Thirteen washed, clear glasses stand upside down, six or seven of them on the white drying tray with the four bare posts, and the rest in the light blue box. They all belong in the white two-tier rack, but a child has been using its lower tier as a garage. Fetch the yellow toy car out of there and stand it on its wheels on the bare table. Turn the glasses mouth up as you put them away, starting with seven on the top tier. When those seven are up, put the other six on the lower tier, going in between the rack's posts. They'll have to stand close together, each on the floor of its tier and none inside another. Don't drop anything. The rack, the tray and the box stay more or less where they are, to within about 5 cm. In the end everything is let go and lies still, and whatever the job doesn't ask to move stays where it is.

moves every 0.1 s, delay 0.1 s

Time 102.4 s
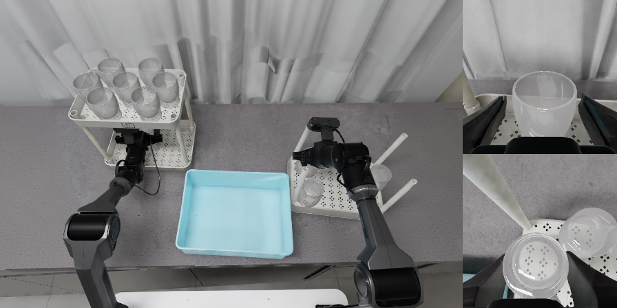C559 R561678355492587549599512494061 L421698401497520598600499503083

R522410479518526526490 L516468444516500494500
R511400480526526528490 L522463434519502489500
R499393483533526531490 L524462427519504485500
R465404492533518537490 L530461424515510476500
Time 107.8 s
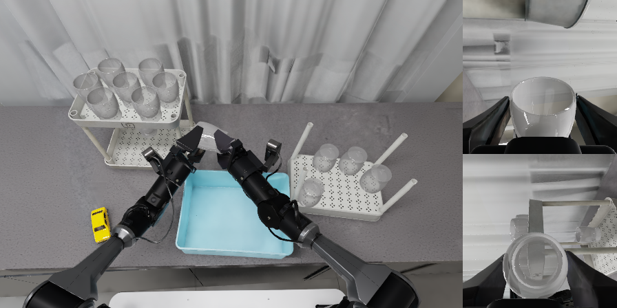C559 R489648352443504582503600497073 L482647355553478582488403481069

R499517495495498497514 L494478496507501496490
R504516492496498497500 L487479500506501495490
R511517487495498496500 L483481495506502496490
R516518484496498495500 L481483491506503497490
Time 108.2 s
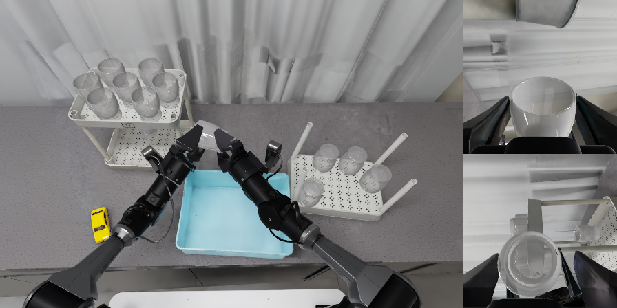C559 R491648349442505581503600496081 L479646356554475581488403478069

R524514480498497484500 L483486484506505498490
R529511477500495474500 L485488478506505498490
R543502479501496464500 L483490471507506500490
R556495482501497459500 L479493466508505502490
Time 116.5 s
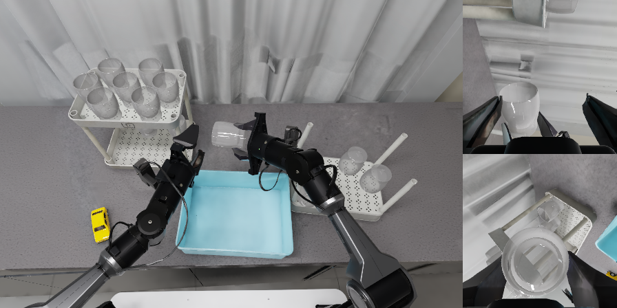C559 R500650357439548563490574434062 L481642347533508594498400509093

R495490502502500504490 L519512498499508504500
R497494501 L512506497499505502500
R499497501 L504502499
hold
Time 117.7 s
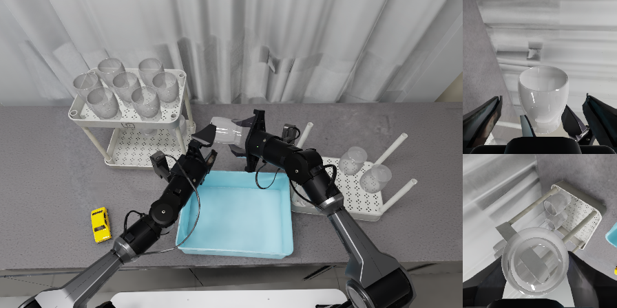C559 R498648357437544564487575435062 L490647353541511591501401511093

L505495525501499498500
L501493518501499498500
L498492513502498497500
L495491507502498498500
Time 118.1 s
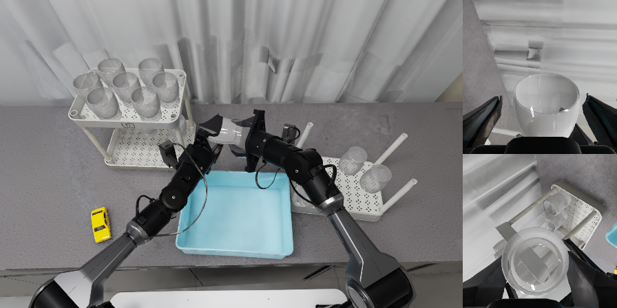C559 R498648357437544564487575435062 L493648360542511590502401512093

L494490504502498498500
L493489502502498498468
L492489502502497498468
L492490502502497498482
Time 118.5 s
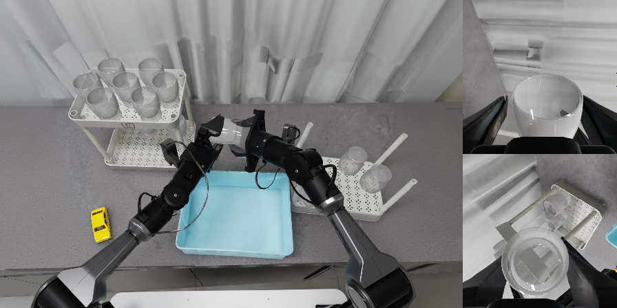C559 R498648357437545563488575435062 L493648360542511590501401512070

L492491502502497498492
L492492501502497498492
L493492501502498498492
R500506499498500499520 L491487501503497498490
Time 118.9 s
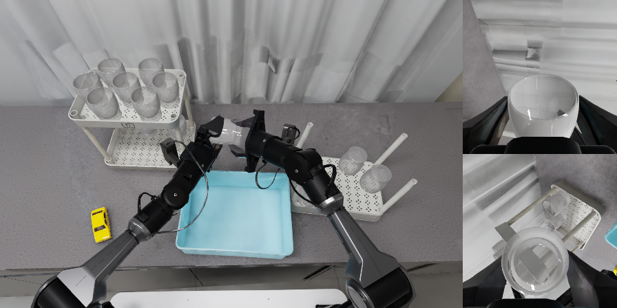C559 R498648357437545563488575435062 L493647360542511590501401511070

R499514497495499498520 L489482501504496498490
R505515494495499498513 L485483501504496498490
R510515491494498497500 L483484501503497498490
R522513484496496492500 L476487504506492502490
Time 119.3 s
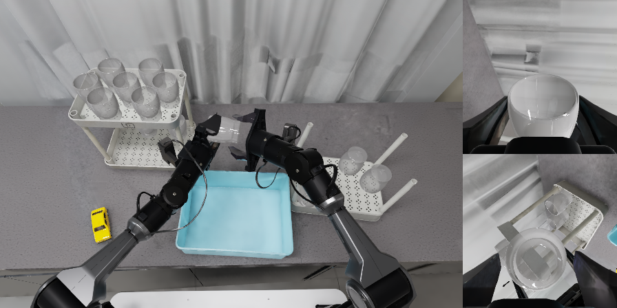C559 R500647357437544564486575436081 L490646362539510592501401510070

R530512478499493487500 L471491507509487507490
R545504478507489473500 L466503502511478519490
R556498481514485462500 L464512497512472529490
R571497490519482450500 L464522477506471540490
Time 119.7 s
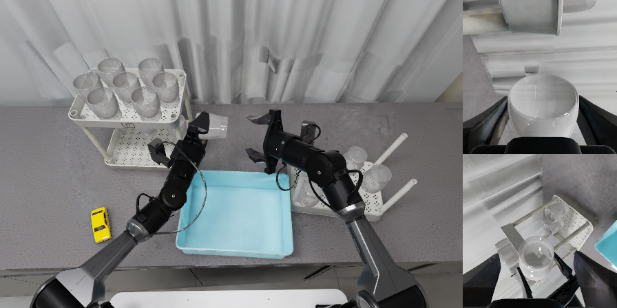C559 R517641353444550566515584448081 L479649363514506599522402503070

R582498497522482443500 L464530462499473547490
R589516502516481441508 L456527453492477550490
R592533504509481442508 L447518450488481550490
R591551504500480447500 L431513465487483548490
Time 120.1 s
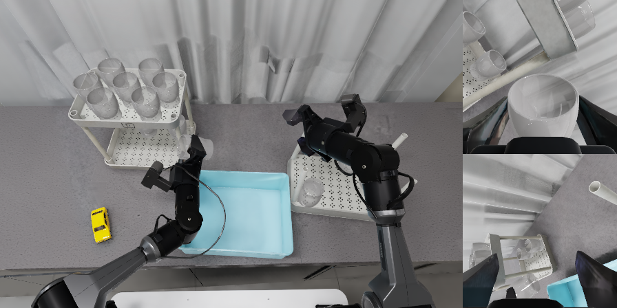C559 R544638354463558573566572476088 L466660350486517598560423522070

R588563504494480451500 L420515481486483547490
R584572502490479457500 L421527500485486545490
R581576500487478461500 L426537512484489544490
R575576498485478466500 L436542518484493539490
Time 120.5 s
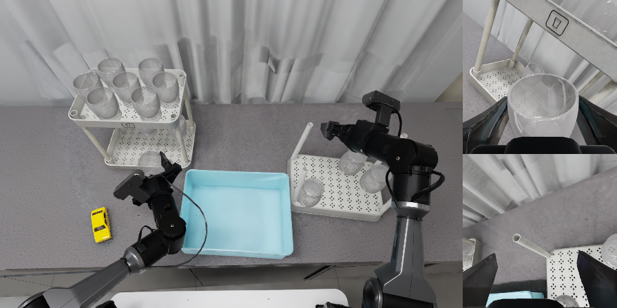C559 R578653356487571569598522497088 L434671345454524585579466552070

R570574497485479471500 L444544522484496536490
R550562495486484481500 L464536521487500528490
R533550495488489490500 L478526517490502521490
R513536494490494498500 L492512511494503514490
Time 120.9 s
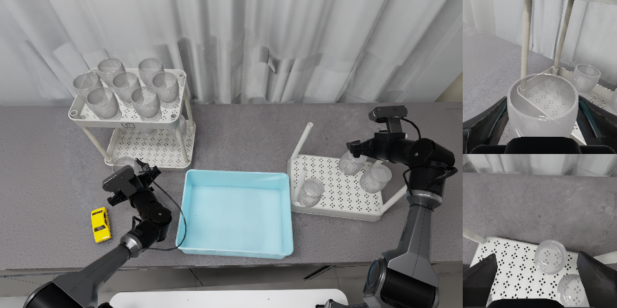C559 R595665357495578563599497511088 L419682349444525579580491560070

R502528494491497502500 L500504508497504510490
R496525493491498504500 L503501506499504509490
R495524493491499505500 L504500505500504508490
R495524493491499505500 L504500505500504508490
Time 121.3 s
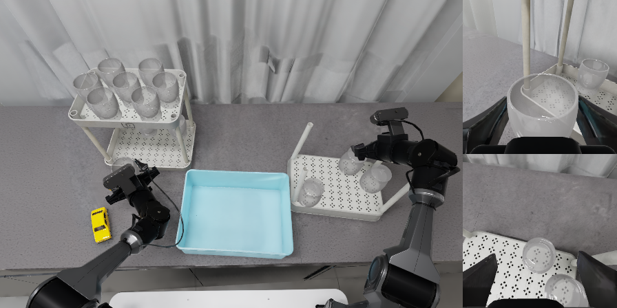C559 R597666357496578563599494513088 L419683349444525579580495559070

R495524493491499505500 L503500504499504507490
R495522494492499505500 L502499503500503506490
R496514494494500503500 L502499502500501504490
R497507496497500502500
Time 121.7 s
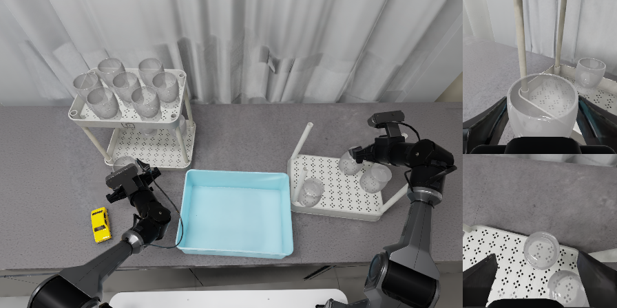C559 R596672356493582558599498514088 L419683351445523581583500556070

R497502498
R498500499 L498497499
L498497499
L499497499
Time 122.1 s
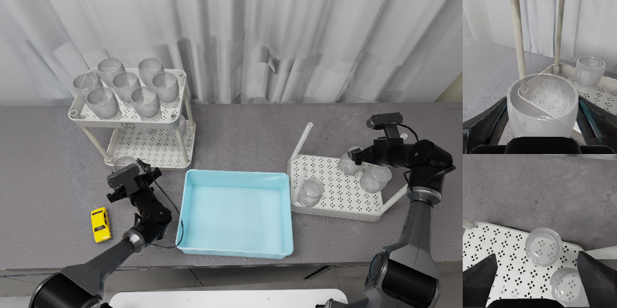C559 R596672355493582557599499514088 L419684351445523580582501557070

L499498499
hold
hold
hold
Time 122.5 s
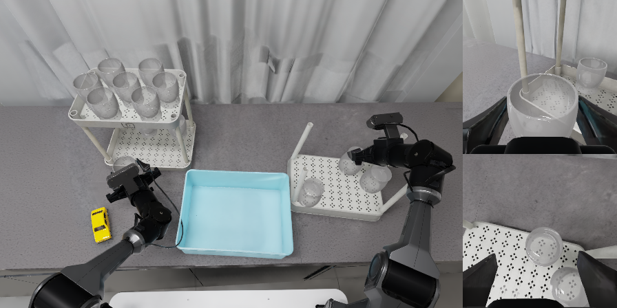C559 R596673355493582556599499514088 L419683351444522580582501557070

R501508507498501498500 L496497510502499501490
R502516513496503496500 L492495519504498503490
R505527520495504495500 L486493540507496506490
R509533524496504495500 L479491556510495507490
R509531521499502496500 L477496563509496505490
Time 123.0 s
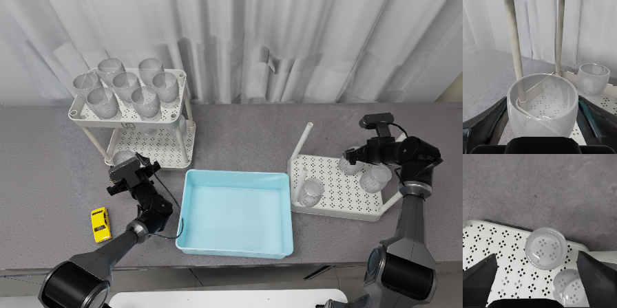C559 R595680359496586551599497512088 L416683361441515579580504559070

R507528516 L476501563507497503490
R505521510 L477505556502499498490
R503515507501500498500 L479507551499500495490
R503507505 L479506541498501492490
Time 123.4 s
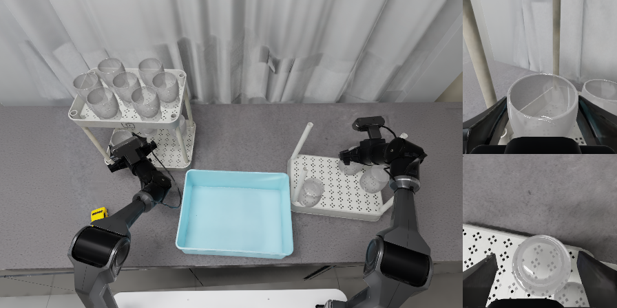C559 R596689362498587550599497510088 L408689382439513578579505561070

R502501504 L479504533498501492490
R502498503501499498463 L483507520500500493490
R501497502501499498463 L488510510502500494490
R501497502502499498478 L493506503504499496490
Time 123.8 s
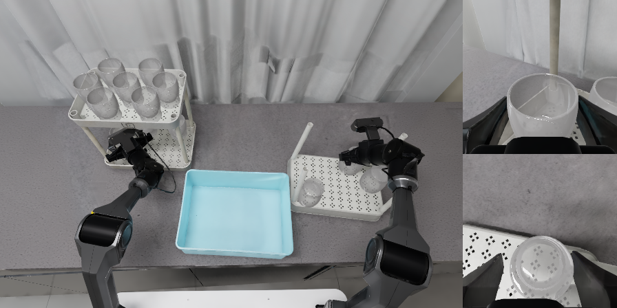C559 R596690363498587550599497510060 L402698390439520577579504561070

R501497502502499498492 L496499500505499497490
R501497502502499498492 L497492499504499497514
R501496502502500498492 L496492497503499497514
R501497502 L497493497502499497509
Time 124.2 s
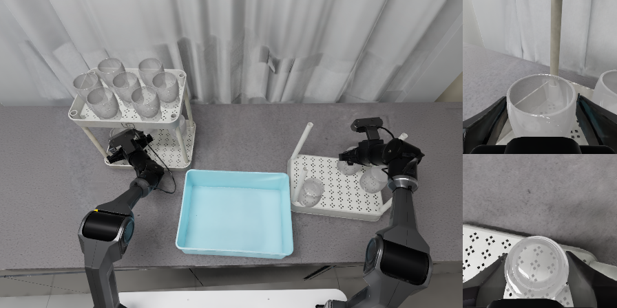C559 R596690363498587550599497510060 L402698391439518578579503561082

R501497502 L498493497502499497500
R501497501 L498494497502499497500
R501497501 L498494497502499497500
R501489501 L506496494500501495500
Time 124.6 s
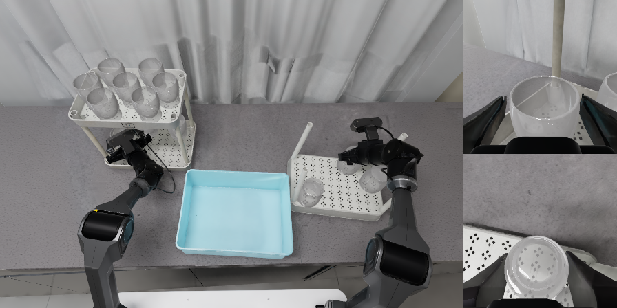C559 R596690363498586551599496510060 L402698391439517578579502561083

R501481501502500499490 L514499490498502495500
R499471500 L518498485498502495500
R497462499502501500490 L521498481498503496500
R489452496505505503490 L525494470502505493500
